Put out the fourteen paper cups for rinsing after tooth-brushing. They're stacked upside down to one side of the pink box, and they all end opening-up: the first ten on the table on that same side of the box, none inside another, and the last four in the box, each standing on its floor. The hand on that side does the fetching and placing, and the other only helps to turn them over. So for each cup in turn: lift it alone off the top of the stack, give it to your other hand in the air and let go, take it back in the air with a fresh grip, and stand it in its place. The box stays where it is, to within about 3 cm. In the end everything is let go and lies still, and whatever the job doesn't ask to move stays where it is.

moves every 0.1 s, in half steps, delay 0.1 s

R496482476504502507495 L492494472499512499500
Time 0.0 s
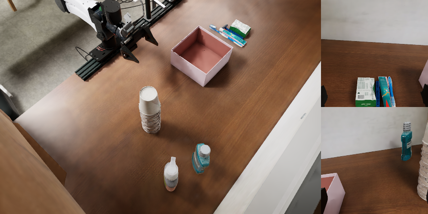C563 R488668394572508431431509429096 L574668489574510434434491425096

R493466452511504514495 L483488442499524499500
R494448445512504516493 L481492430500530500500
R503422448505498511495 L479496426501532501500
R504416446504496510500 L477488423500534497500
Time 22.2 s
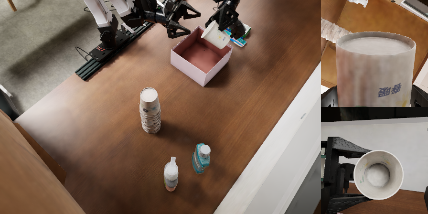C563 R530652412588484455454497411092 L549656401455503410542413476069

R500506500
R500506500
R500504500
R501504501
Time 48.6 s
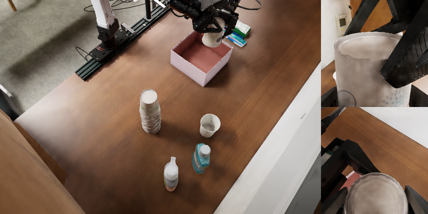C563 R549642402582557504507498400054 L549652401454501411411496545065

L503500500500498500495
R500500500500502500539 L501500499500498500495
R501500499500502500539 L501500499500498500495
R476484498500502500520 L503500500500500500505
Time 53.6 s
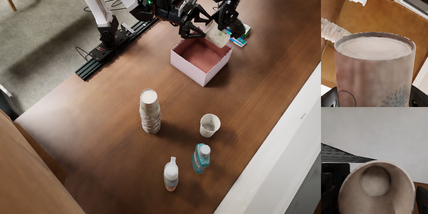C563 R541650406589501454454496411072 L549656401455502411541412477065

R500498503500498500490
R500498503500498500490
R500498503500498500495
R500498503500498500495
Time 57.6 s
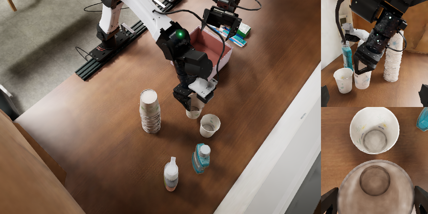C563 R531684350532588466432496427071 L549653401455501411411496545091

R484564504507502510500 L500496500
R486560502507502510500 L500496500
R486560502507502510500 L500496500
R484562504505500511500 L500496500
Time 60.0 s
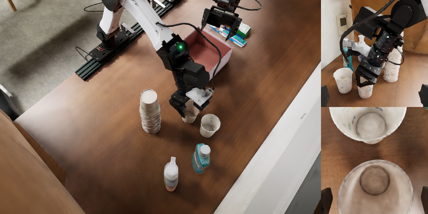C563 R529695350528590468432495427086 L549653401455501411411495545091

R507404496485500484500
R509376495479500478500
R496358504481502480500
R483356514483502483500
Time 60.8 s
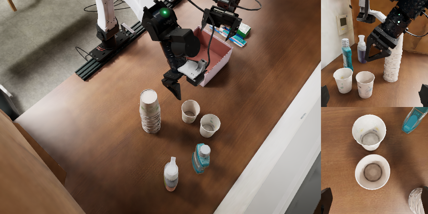C563 R520664357538581456430494428086 L549653401455501411411495545091

R410388536479512478500
R402400527481514477500
R404432503482512478500
R414458488482508478500
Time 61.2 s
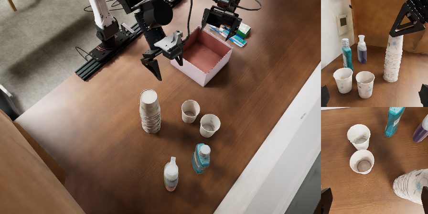C563 R505650361542573446425494434086 L549653401455501411411495545091

R430482481483504483500
R458490493490498487500
R472488494492494488500
R478486491490494487500
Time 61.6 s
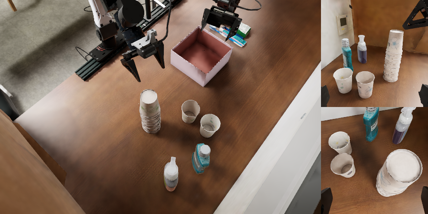C563 R492648357542566438420495440086 L549653401455501411411495545091

R476488489489496488500
R483486494490494490500
R489484497490494490500
R493482498490494490500
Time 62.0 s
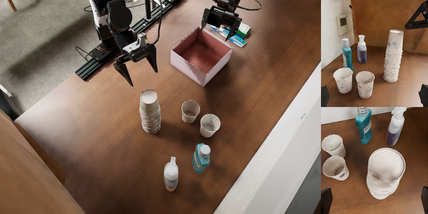C563 R487650354543563435419496442086 L549653401455501411411495545091

R494482500493494490500
R494482500493494490500
R494482500492494491500
R494484500492496491500
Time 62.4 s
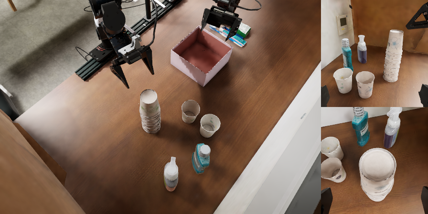C563 R484650352544560434419497442086 L549653401455501411411495545091

R500480503493496493500
R504480504494494494500
R507478504494494494500
R507478504494494494500
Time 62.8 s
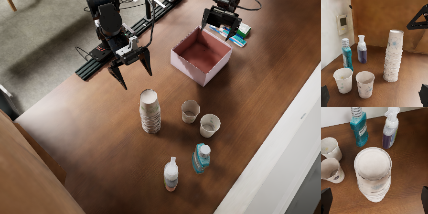C563 R483651352545560434419497442086 L549653401455501411411495545091

R507478504494496494500
R507478504494496494500
R507480504494496494500
R506484503496498496500
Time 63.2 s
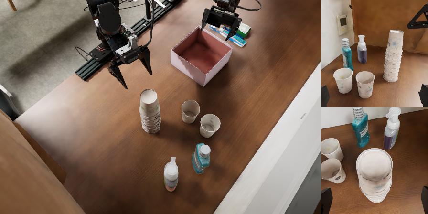C563 R483650352547559434419497441086 L549653401455501411411495545091

R503492503
R500496500
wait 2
R510512485500500500495
R522528471500500500495
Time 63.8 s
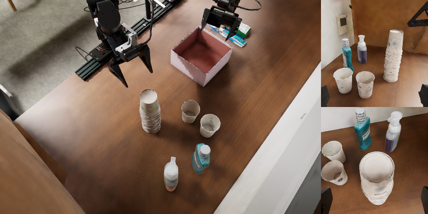C563 R484648352548556433420497440085 L549653401455501411411495545091

R519534474
R518552478508502503500
R520550478506502503500
R520552478507502504500
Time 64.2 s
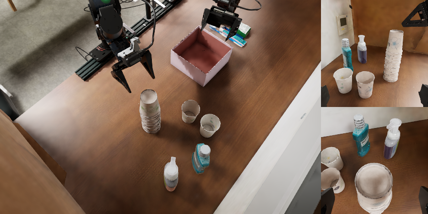C563 R486649347549553431420496440082 L549653401455501411411495545091

R512550486510504504500
R509544486508504503500
R509538486507504502500
R510542488508504503500
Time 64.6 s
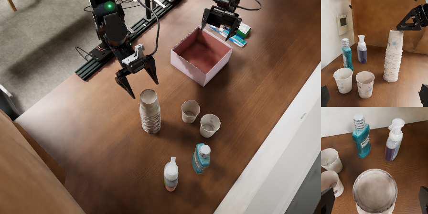C563 R489653344550553432420496440082 L549653401455501411411495545091

R510544490510504504500
R510540490508504503500
R509538489508504503500
R509538489506504503500
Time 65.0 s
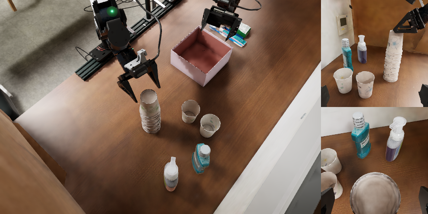C563 R490655343549554432420497440082 L549653401455501411411495545091

R506534492506504503500
R503530497507504504500
R500530500508504503500
R503530500508504503500
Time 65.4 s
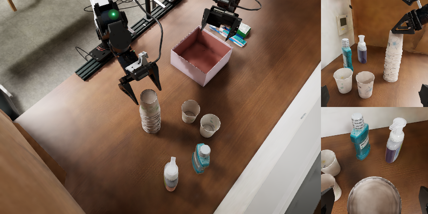C563 R491656341549554431420496440082 L549653401455501411411495545091

R503530500508502503500
R503530500508502503500
R500524500506502503500
R499516501
R499508501
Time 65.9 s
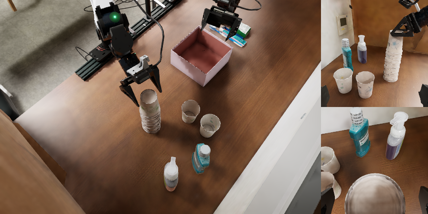C563 R491659341548556433420497440082 L549653401455501411411495545091

hold
hold
hold
R500500500500500500495
R500500500500500500495
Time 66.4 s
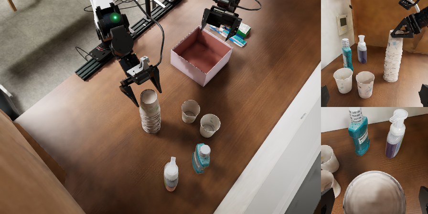C563 R491660341548557433420497441079 L549653401455501411411495545091

R500500500500500500490
R500500500500500500490
R500500500500500500490
R500500500500500500490
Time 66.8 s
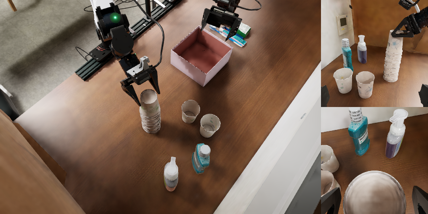C563 R491660341548557433420497441065 L549653401455501411411495545091

R500500500500500500490
R500500500500500500490
R500500500500500500490
R500500500500500500490
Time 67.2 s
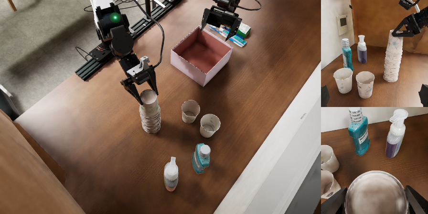C563 R491660341548557433420497441054 L549653401455501411411495545091

R500500500500500500490
R500500500500500500495
R500500500500500500495
R503488497499500499495
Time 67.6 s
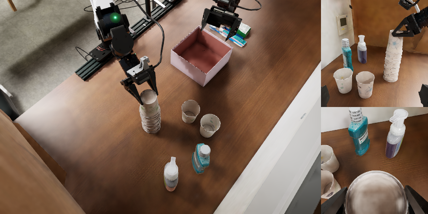C563 R491660341548557433420497441054 L549653401455501411411495545091

R504478493497500497505
R506456492
R506436489
R507408487494500497500
R507388485490500496500
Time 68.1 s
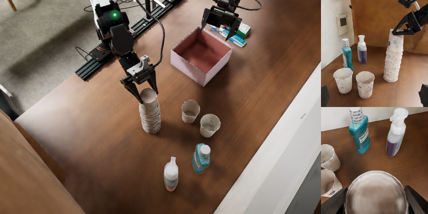C563 R491656341547559434420498441054 L549653401455501411411495545091

R507378487490500496500
R504378490490500496500
R508382500494498497500
R515386510496496498500
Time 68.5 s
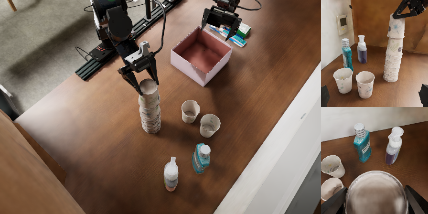C563 R492642341548559434420498440054 L549653401455501411411495545091

R536418529494482497500
R553448544492470497500
R544476541494470497500
R550480549493466496500
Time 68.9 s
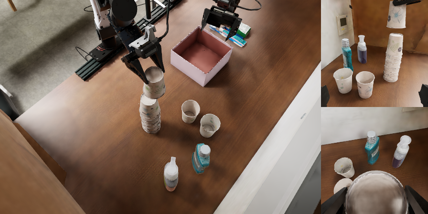C563 R498634345553559440426499433054 L549653401455501411411495545091

R555486558493462496500
R556490562494460497500
R555488567492458497500
R558488569492456497500
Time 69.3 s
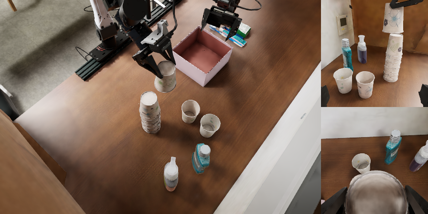C563 R505636351561560449436499423054 L549653401455501411411495545091

R553488568493460496500
R556486568492458494500
R558490569493458493500
R553490565493460493500
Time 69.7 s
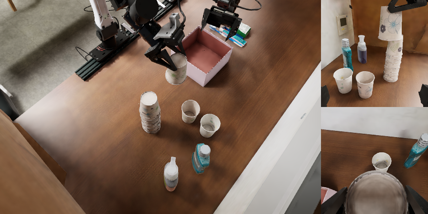C563 R516638361571559463454499411054 L549653401455501411411495545091

R553492568494458494500
R556496568494458494500
R555500564496460496500
R558506564497458497500
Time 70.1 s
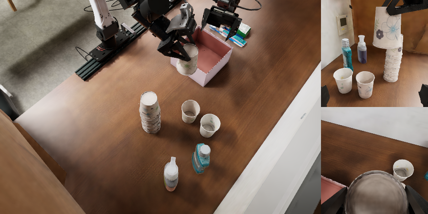C563 R524638370578558475470499405054 L549653401455501411411495545091

R561512564499458499500
R556506559497460497500
R555496564497460494500
R555488567496460493500
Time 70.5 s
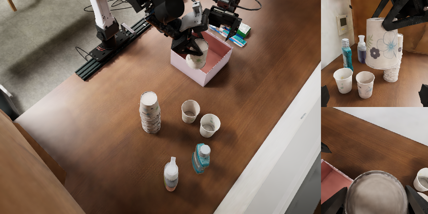C563 R533643379580560491488500401054 L549653401455501411411495545091

R549480561495464491500
R548474562493474490500
R542468559493484490500
R538470558495492491500
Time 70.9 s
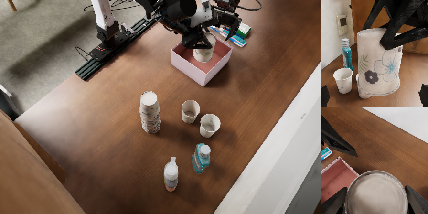C563 R541645389580559503504500400054 L549653401455501411411495545091

R522476535497498494500
R514478523
R511480520499504496500
R511480526497502494500
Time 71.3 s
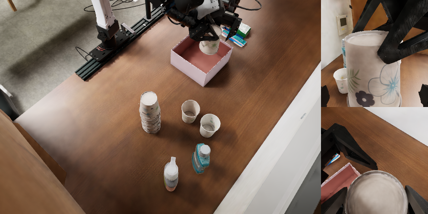C563 R546644396581558505507499400054 L549653401455501411411495545091

R508482523
R504482518
R502478517
R502478517
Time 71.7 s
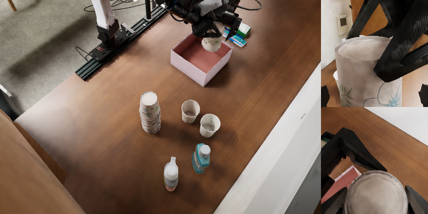C563 R549644400581559505507499400054 L549653401455501411411495545091

R502478517
R501476516
R497476511
R494476506497502494500
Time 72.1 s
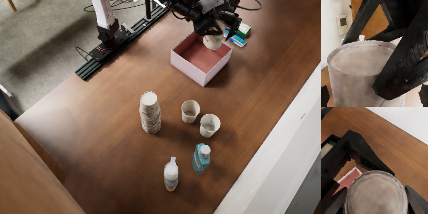C563 R550645402581559505507499400054 L549653401455501411411495545091

R494476503497502494500
R494474503499500493500
R494472503499500493500
R494472503499500493500
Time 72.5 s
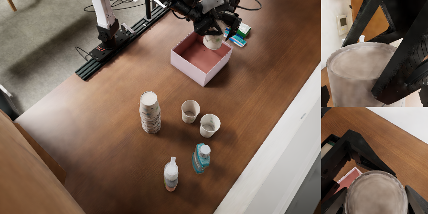C563 R550645402581559504506499400054 L549653401455501411411495545091

R494476503497500494500
R497482503
R499490501
hold
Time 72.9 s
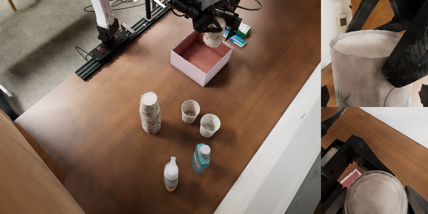C563 R549642402582557503506498400054 L549653401455501411411495545091

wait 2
L500500500500500500495
L500500500500500500495
L500500500500500500490
L500500500500500500490
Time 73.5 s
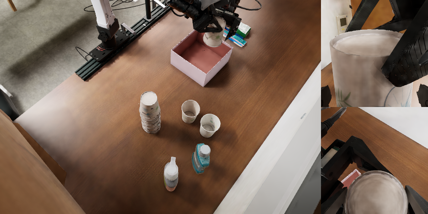C563 R549642402582557503506498400054 L549653401455501411411495545084

L500498500500500500490
L500500500500500500490
L500498500500500500490
L500500500500500500490
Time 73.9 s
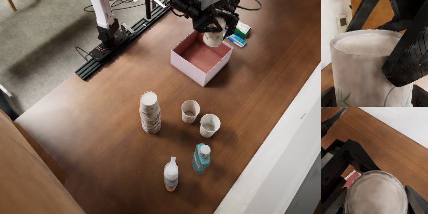C563 R549642402582557503506498400054 L549653401455501411411495545068

L500500500500500500490
L500498500500500500490
L500500500500500500495
R501498501500498500539 L500500500499500499495
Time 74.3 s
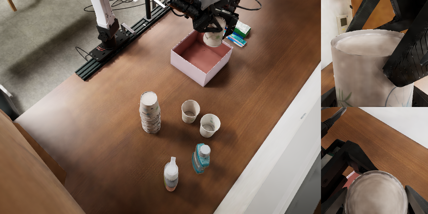C563 R549642402582557503506498400054 L549653401455501411411495545066

R500498500500498500539 L500500500499500499495
R476482498500500500520 L500500500500500500505
R452468499
R449458499
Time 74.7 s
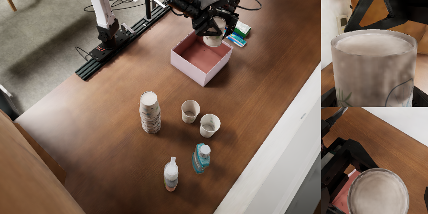C563 R546642404580560505506499400092 L549653401455501411411495545066

R446452496496502487500
R446466499496506484500
R453500506498516480500 L500500500522500540500
R466530508498524477500 L500500500542500582500
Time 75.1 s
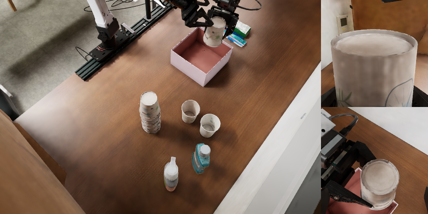C563 R539632404586551500504494400092 L549653401455501411411494545066

R476558506502532479500 L500500500559500618500
R481574507506536480500 L500500500569500633500
R482576504506538480500 L500500500573500643500
R480576499506540480500 L500500500575500646500
